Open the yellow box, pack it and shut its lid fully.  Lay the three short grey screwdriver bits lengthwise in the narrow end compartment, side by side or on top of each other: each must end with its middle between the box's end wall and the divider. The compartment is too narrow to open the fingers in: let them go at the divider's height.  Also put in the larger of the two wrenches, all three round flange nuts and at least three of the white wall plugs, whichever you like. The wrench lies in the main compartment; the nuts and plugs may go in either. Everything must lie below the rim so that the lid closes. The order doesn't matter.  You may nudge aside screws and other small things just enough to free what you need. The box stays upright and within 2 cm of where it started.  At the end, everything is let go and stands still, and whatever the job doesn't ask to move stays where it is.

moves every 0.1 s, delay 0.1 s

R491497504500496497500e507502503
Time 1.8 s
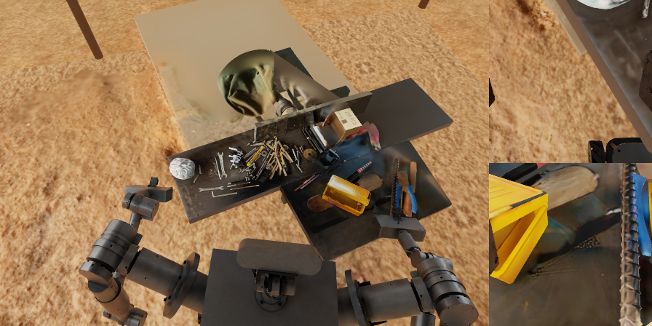C558 R635782372510561579599499488078e617762225 L414784393505583556600500491078e394777281

R469492510499484490500e527507511
R443485516498471480500e550512525
R429481514499462471500e567514539
R432482506501458464500e575508549
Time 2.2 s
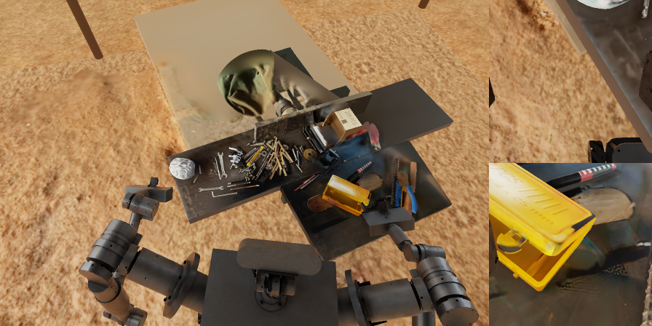C558 R619777377499560580596478517078e630765233 L414784393505583556600500491078e394777281

R446487497502461461500e575501556
R464491492502467462500e566494556
R481495492503475467500e551490547
R494498495502485479500e531490528
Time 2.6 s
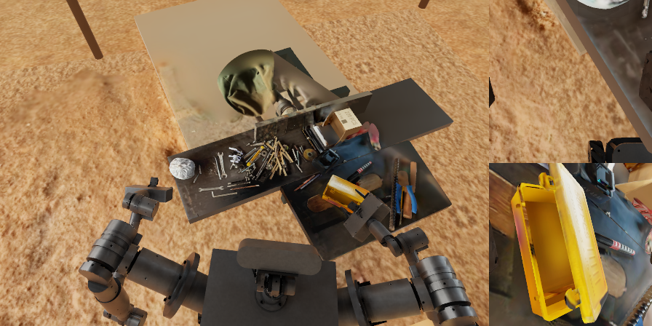C558 R597771377490561578551435557078e657766253 L414784393505583556600500491078e394777281

R500500497500495493500e512495509
R502503497
R501503498
R501502499
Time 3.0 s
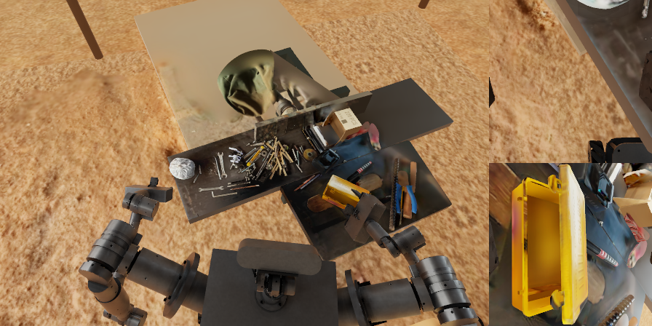C558 R596771376491562578537429560078e663764260 L414784393505583556600500491078e394777281

R502502499
R502503498
R501502499
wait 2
R500505503502500498460
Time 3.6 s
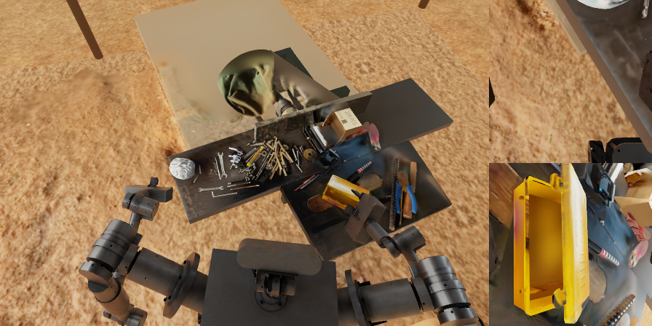C558 R597771375491562578537429560078e664763259 L414784393505583556600500491078e394777281

R500510507504500497460
R500511508505500498476
R500509506504500498493
R500510506503500497500
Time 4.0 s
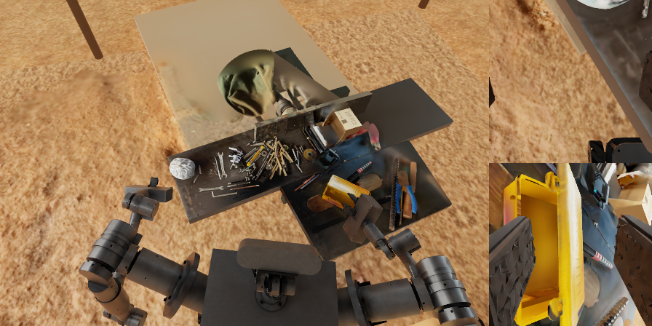C558 R596774378493557582535425556039e664763256 L414784393505583556600500491078e394777281

R500510508504500497500
R500512508505500498500
R500509506504500498500
R501509506503500498500
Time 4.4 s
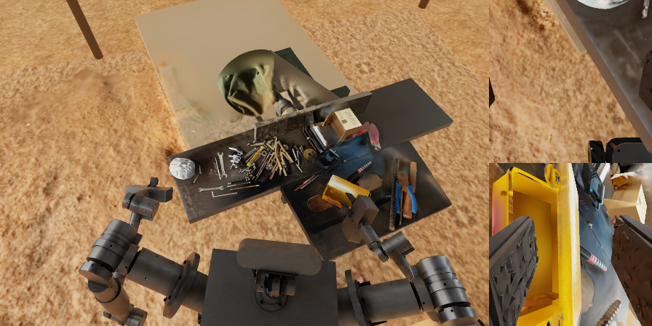C558 R597778381495552585531420551037e663762254 L414784393505583556600500491078e394777281

R500510508504499497500
R500512508505499497500
R500509507504500498500
R502509507503500498500
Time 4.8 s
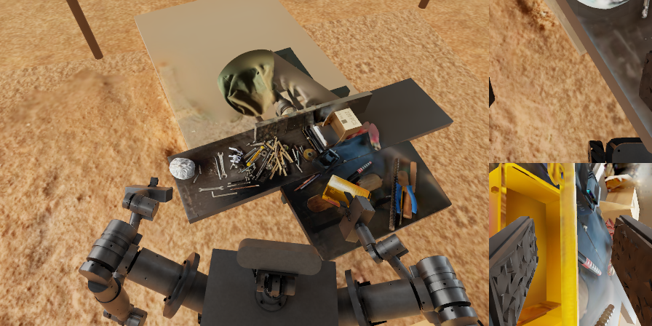C558 R597782384497547588528416546037e662762252 L414784393505583556600500491078e394777281

R502509509503500498500
R502510508503500498500
R503508508
R504507509
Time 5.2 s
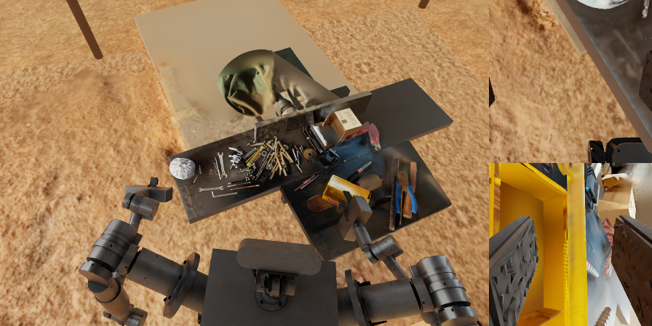C558 R598786388498544590526413543037e660763251 L414784393505583556600500491078e394777281

R505506510
R505505510
R506506509
R506506509
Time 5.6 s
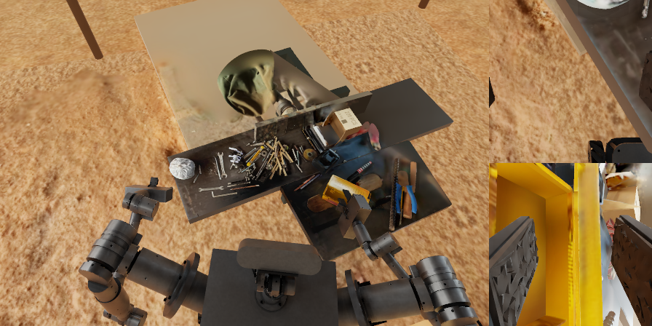C558 R599789391497544590526413543037e661764253 L414784393505583556600500491078e394777281

R504503506
R501500502
R500500500500500500471
R500500500500500500471
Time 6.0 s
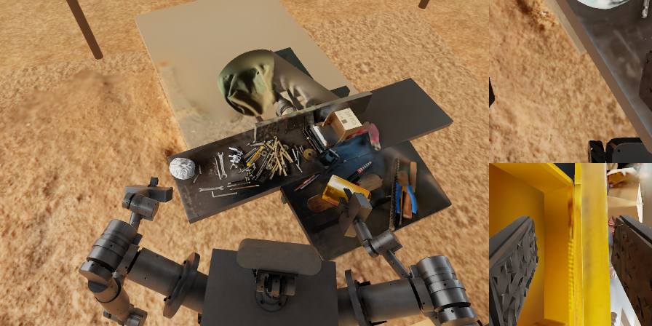C558 R600791393497544590526414543028e661764255 L414784393505583556600500491078e394777281

R500500500500500500488
hold
hold
hold
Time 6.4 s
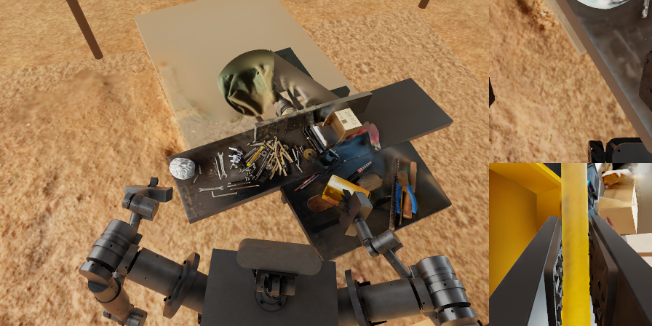C558 R600789394497543590525413542010e662764256 L414784393505583556600500491078e394777281

hold
R501496503494500504500
R503492506488500507500
R503492505490500506500
R503492505490500506500
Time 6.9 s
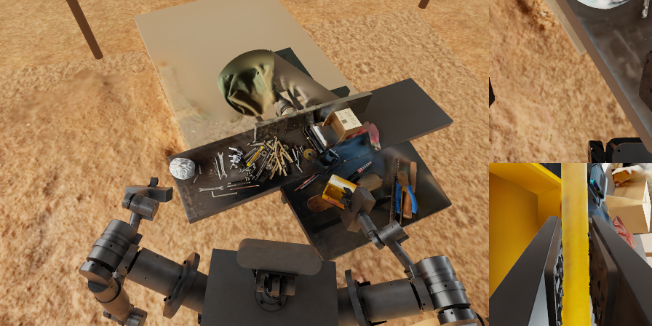C558 R601787395494551586530419550009e666763263 L414784393505583556600500491078e394777281

R504491507487500507500
R503493506490501506500
R503493507491500506500
R504493508488500507500
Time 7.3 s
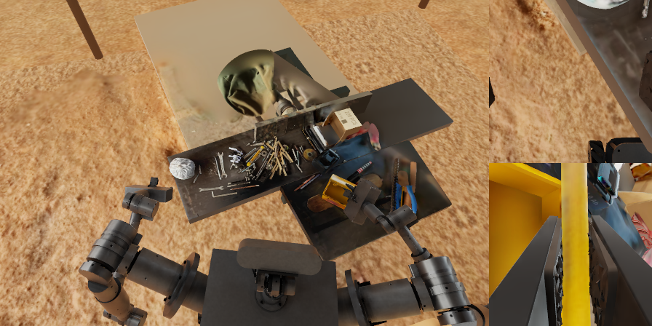C558 R602784398489563577537431562009e670762275 L414784393505583556600500491078e394777281

R504494506490500506500
R504493508490500505500
R505493509487500507500
R504495507490500506500
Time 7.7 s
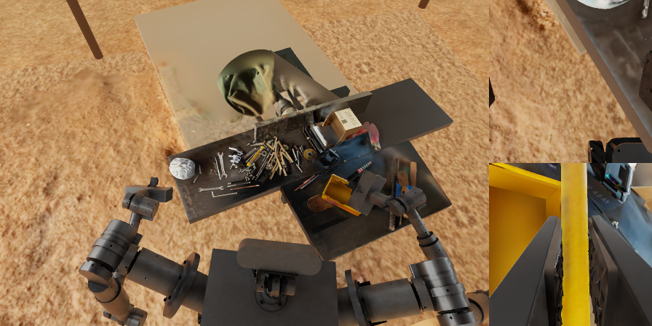C558 R604781401483574565544447572009e671761286 L414784393505583556600500491078e394777281

R503495508491499506500
R505496509488499507500
R504496507491500505500
R504496508490500505500
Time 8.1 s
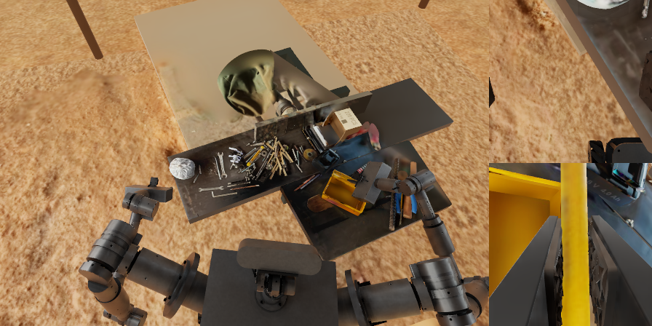C558 R606780404475581553548463580010e671759297 L414784393505583556600500491078e394777281

R505496510487500507500
R504496509491500505500
R504498508491499505500
R506498510488499507500
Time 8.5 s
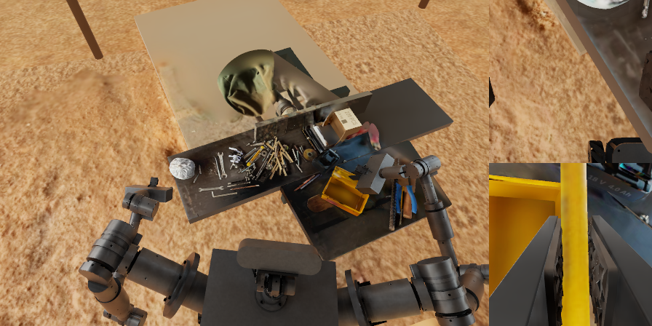C558 R608779407468586540551480584010e670757306 L414784393505583556600500491078e394777281

R504498509491499505500
R504499508491499505500
R506499510487500507500
R504499509490500506500
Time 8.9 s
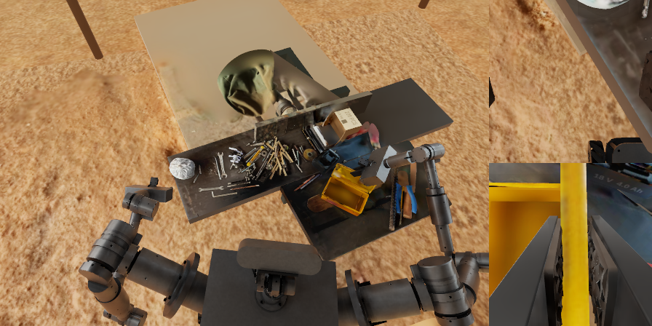C558 R610778411459588525551499586010e668755316 L414784393505583556600500491078e394777281

R504499508491499505500
R505501510488499507500
R504501508491500505500
R504501508491500505500
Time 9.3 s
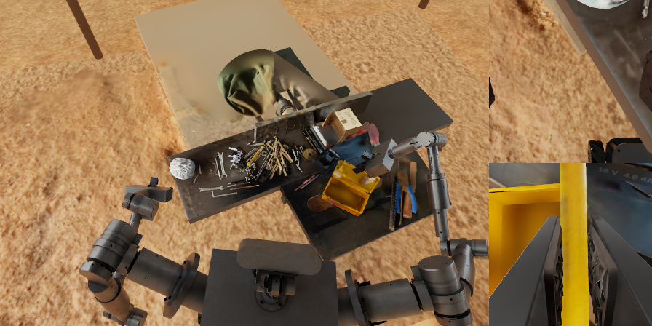C558 R612779415451587511550518585010e665751326 L414784393505583556600500491078e394777281

R506503510488499507500
R504502508491500506500
R501500504497500502500
hold
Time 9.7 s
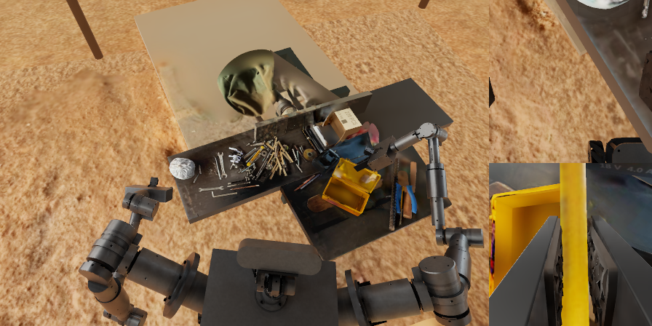C558 R614780417445583499549533581010e662748333 L414784393505583556600500491078e394777281

R500500500500499500511
R500501500500500500511
hold
hold
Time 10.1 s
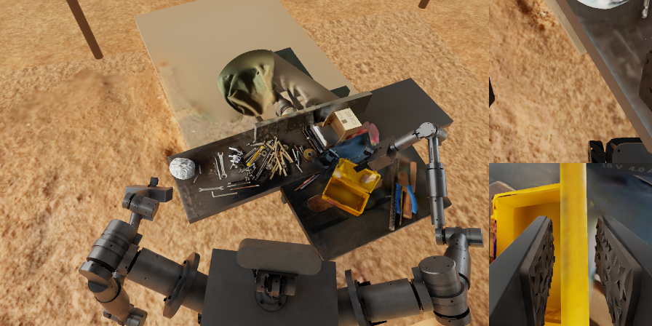C558 R614780417445583499548533581020e662748333 L414784393505583556600500491078e394777281

hold
hold
R501494501500500500518
R501488502500500500518
R501486502500500500505
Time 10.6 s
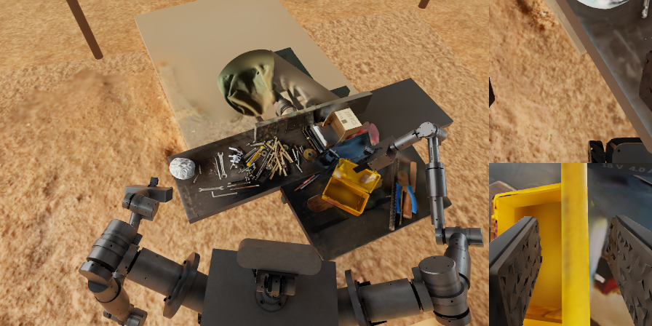C558 R614779417445583498548533581035e662748333 L414784393505583556600500491078e394777281

R501492501
R500492500
R500488500501501500500
R500485500
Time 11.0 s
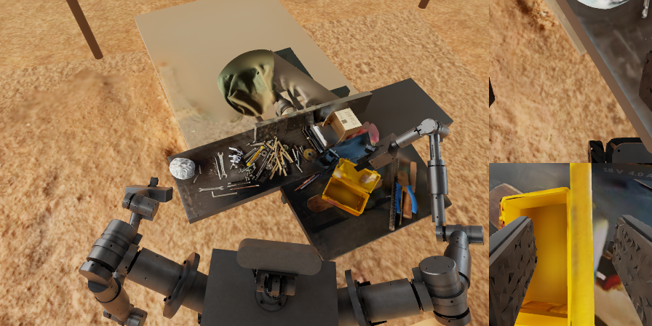C558 R614776418445584498548533581038e662746334 L414784393505583556600500491078e394777281

R497488496503504499500
R495491493505508499500
R496493490505508499500
R497494492504506499500
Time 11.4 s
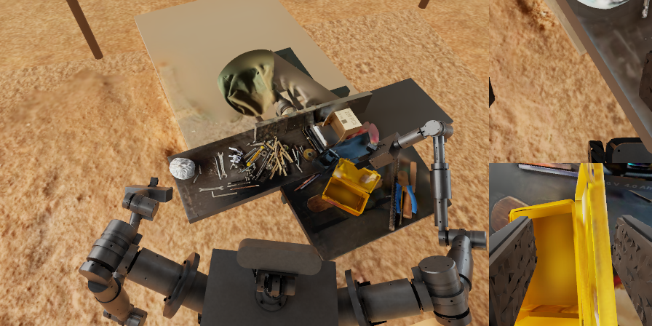C558 R613770416446584507555529579038e664748331 L414784393505583556600500491078e394777281

R497495492504506499500
R495493491505508499500
R495493490505508499500
R496495492504507500500
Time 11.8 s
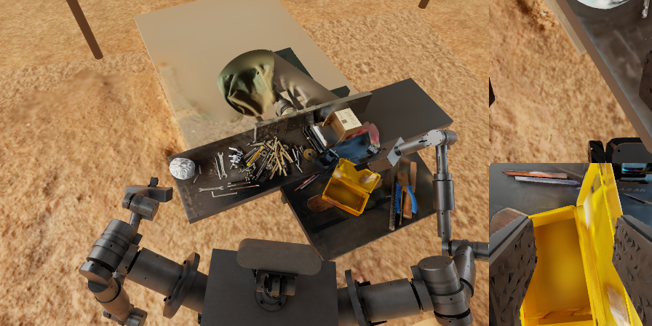C558 R611767412449584518563522574038e666752323 L414784393505583556600500491078e394777281

R496495492504507500500
R495493491505507499500
R494492490505507499500
R496494492504507499500
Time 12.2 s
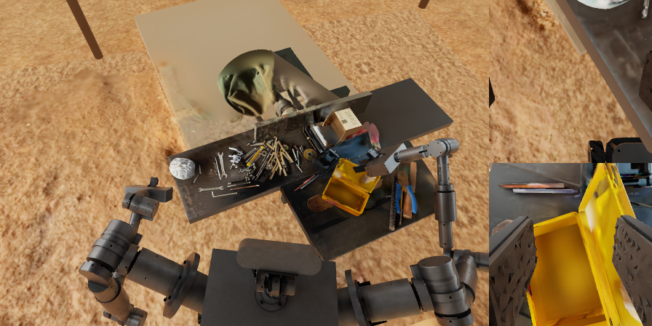C558 R609764409452583529571517568038e667755316 L414784393505583556600500491078e394777281

R496494492505507499500
R495493491505507499500
R495493490505508499500
R496494492504507499500
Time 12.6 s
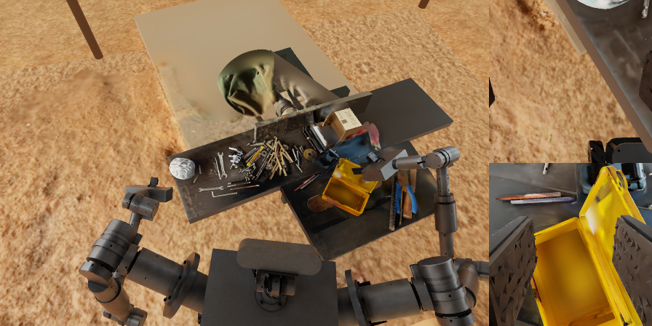C558 R607761405457581540578511561038e667758311 L414784393505583556600500491078e394777281

R498497496502503499500
hold
hold
hold
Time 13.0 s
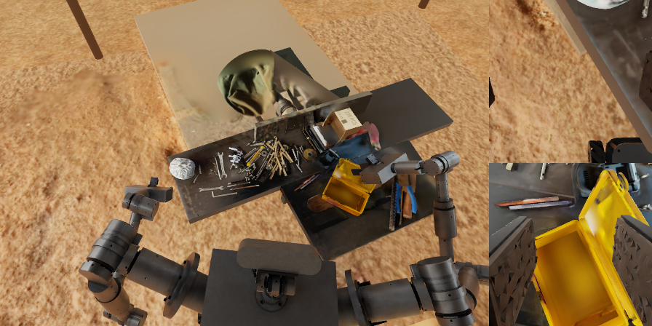C558 R606759403460580544581509558038e666759309 L414784393505583556600500491078e394777281

R495504504500501501500e497502502
R482514518499504503500e487506510
R463526534497507505500e475510521
R443537543496509505500e463512530
R425545548497509503500e453512535
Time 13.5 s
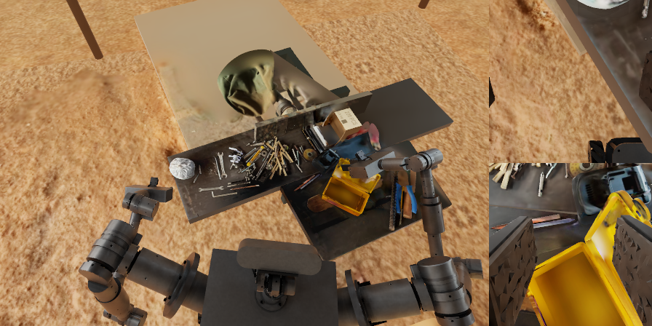C558 R596767414459579546585515550038e659762314 L414784393505583556600500491078e394777281

R410548546500508500500e447509537
R401546539503506498500e443505536
R403540530505503495500e444501533
R405533521508500494500e446497530
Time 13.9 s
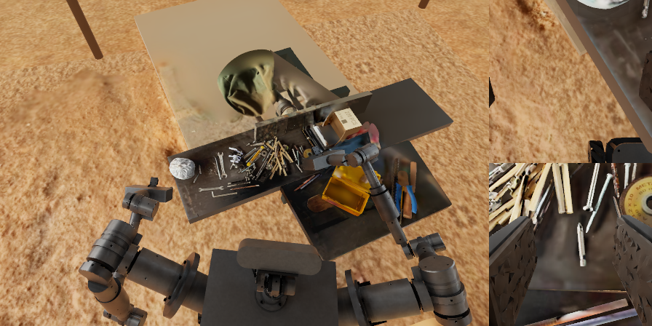C558 R558787432465579551591514540038e638765328 L414784393505583556600500491078e394777281

R418523513510498494500e455495523
R438515507509497495500e465495516
R462508502505498497500e479496509
R485502501e491498504
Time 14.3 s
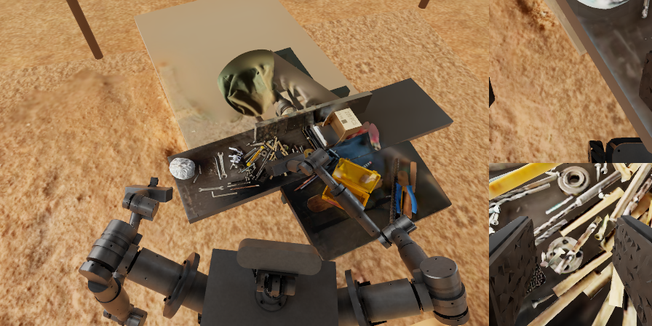C558 R527797436470575559590502543038e621763337 L414784393505583556600500491078e394777281

R497500500
hold
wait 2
R500503501
R500505502
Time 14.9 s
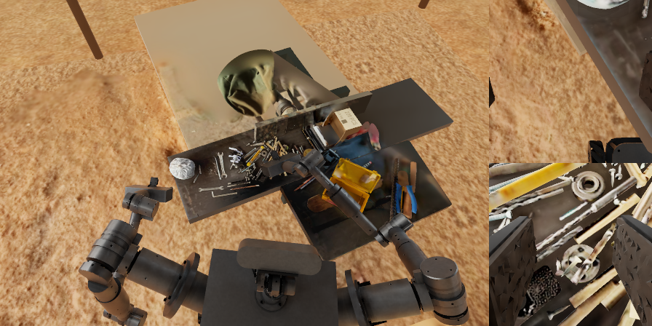C558 R525797437470575560590501543038e619763338 L414784393505583556600500491078e394777281

R501506502
R500506502
R500505502
R501505501
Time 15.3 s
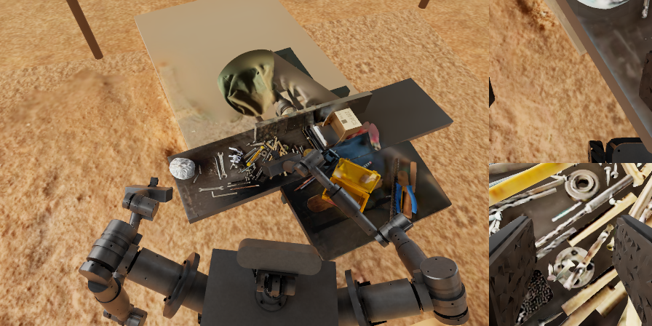C558 R526799438470574560591502542038e619763338 L414784393505583556600500491078e394777281

R500504501
R500504501
R500505501e497504495
R500503501e496504495
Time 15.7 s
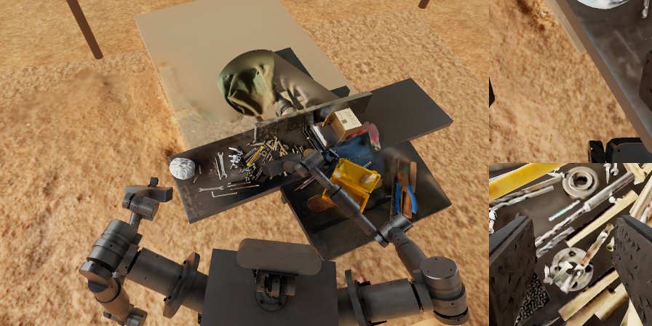C558 R526801439471574560590501543038e619763338 L414784393505583556600500491078e394777281

R500505500
R500504501
R500504501
R500504501
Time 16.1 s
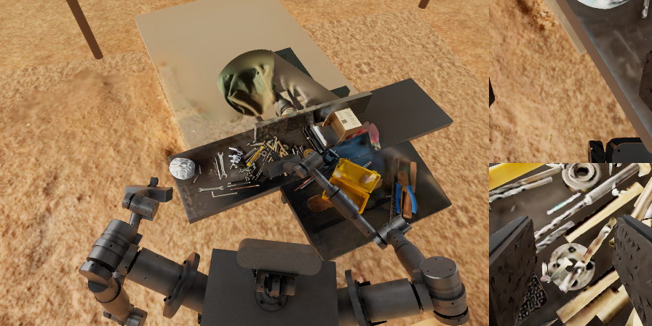C558 R526803439471575560590501543038e618764336 L414784393505583556600500491078e394777281

R500504501
R500504501
R500503500
hold
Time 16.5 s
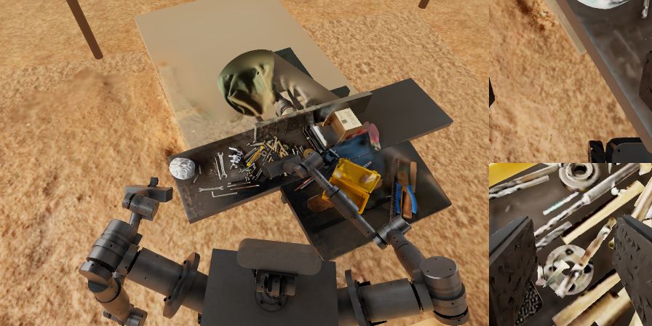C558 R526804440471574560590502543038e617764336 L414784393505583556600500491078e394777281

hold
hold
R498504499
R497508497
R498508497
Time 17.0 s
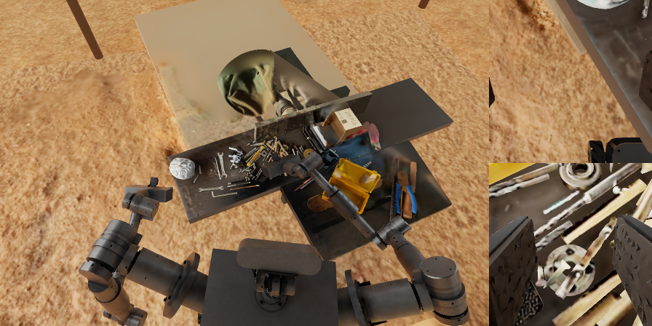C558 R526805440470574560590502543038e617765336 L414784393505583556600500491078e394777281

R499506498
R500505500
R500506500
R500504500
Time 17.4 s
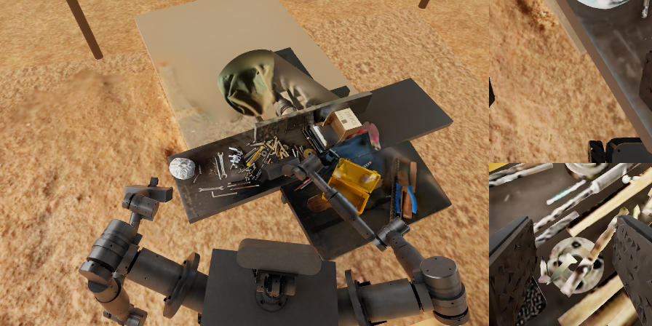C558 R525807439470574560590501543038e617765335 L414784393505583556600500491078e394777281

hold
R500500500500500500487
R500499500500500500487
R500500499500500500495
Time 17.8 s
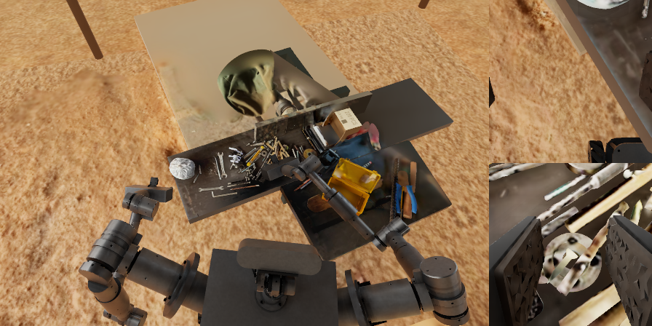C558 R525808439470574560590501543030e617766335 L414784393505583556600500491078e394777281

hold
hold
R500500500500500500506
R500495500
R500490500499499499500
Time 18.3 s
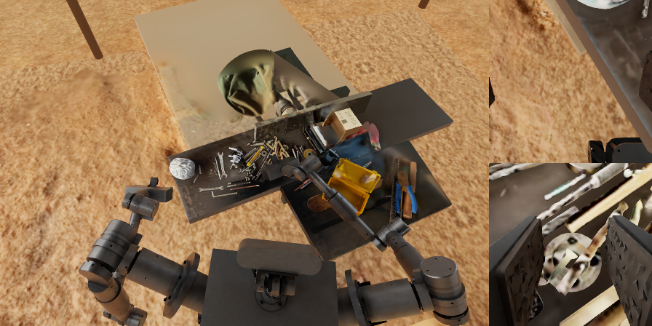C558 R526808439470574560590501543030e616765335 L414784393505583556600500491078e394777281

R500492499492498495500
R500495498487497491500
R499494499486496490500
R498494499485496491500
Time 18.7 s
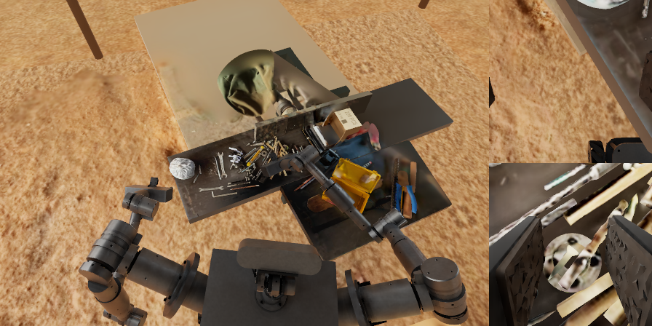C558 R526807438476584549589498546030e612760342 L414784393505583556600500491078e394777281

R498494499490492491500e475482515
R497495499496488492500e481490507
R498498499500487493500
R498498499502484493500
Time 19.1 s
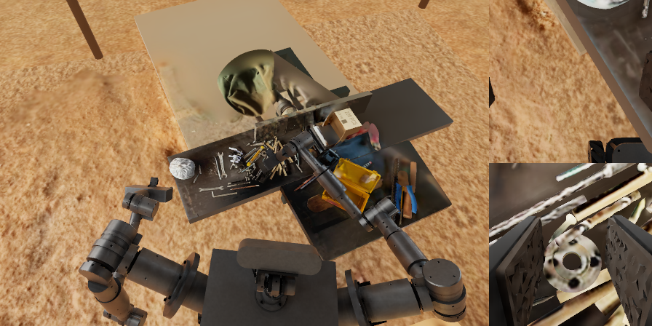C558 R526805437483592536581493558030e604753348 L414784393505583556600500491078e394777281

R499497499503483494500
R499497499503484494500e499502498
R499498499503484494500e496503496
R498498498503484494500
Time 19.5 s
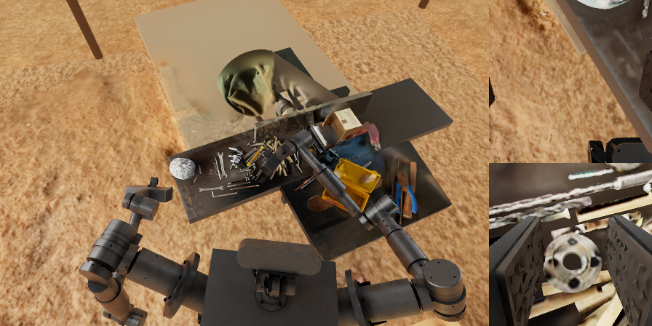C558 R525805437483592535563482576030e604752349 L414784393505583556600500491078e394777281

R499499498503483494500
R499498499503483494500
R500498499503484494500
R499497499503483494500e496503497
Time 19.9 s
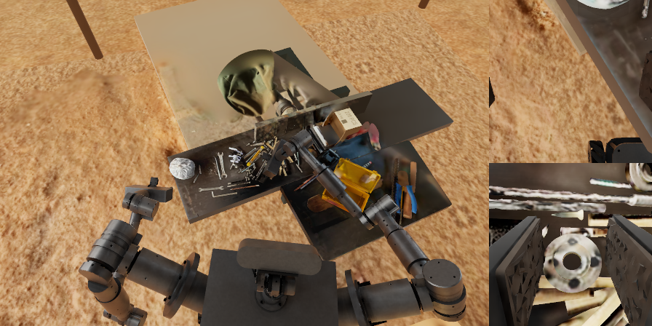C558 R524804436483592535540475588030e604752349 L414784393505583556600500491078e394777281

R499498500502491496500e493505494
R499499499
R500498499
R500498500
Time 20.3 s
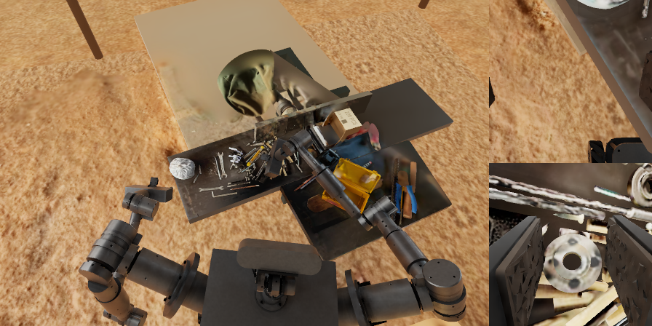C558 R524803436483592535528470591030e603752349 L414784393505583556600500491078e394777281

R500497500e493504495
R500497500e492505493
R499494499
R499490499
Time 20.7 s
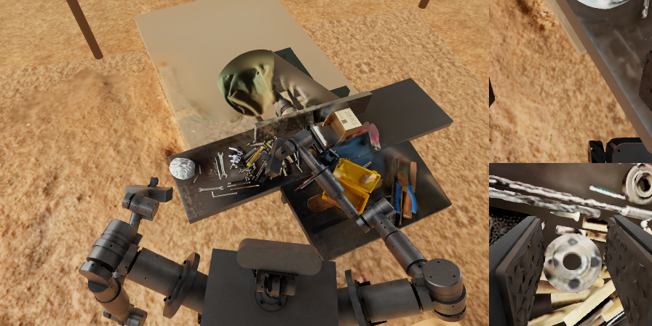C558 R525802436484592535529471591030e601753348 L414784393505583556600500491078e394777281

R500493500
R500497500
hold
hold
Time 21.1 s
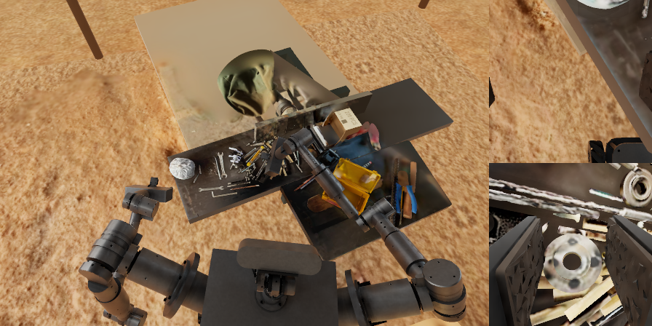C558 R524800435484592535529471591030e601753347 L414784393505583556600500491078e394777281

hold
R501500498500500501500e502503497
R506500491498502504500e506511490
R515500482495506509500e512520481
R528499477494509512500e517528471
R541497475493512513500e519531463
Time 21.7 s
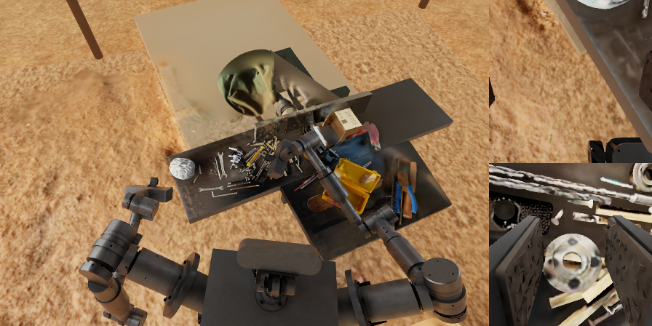C558 R528799430477592532536477591030e604759342 L414784393505583556600500491078e394777281

R558496474493517513500e521533456
R574495473494520512500e522531450
R586497471495521510500e522528446
R591499469496522507500e520523446
